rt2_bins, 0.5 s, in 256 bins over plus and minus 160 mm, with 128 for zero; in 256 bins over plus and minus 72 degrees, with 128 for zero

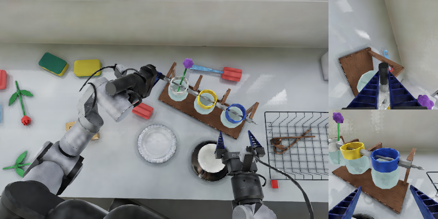R 450 -152 128, 84 47 -26, 49 -87 -1, 99. L 514 187 157, 71 -12 -70, 70 -1 71, 18. Camera 196 3 1002, 24 12 -96, 45 -89 0

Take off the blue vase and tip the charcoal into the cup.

0 170 150 115 128 127 128 9 128 128 128 128 128 128 255
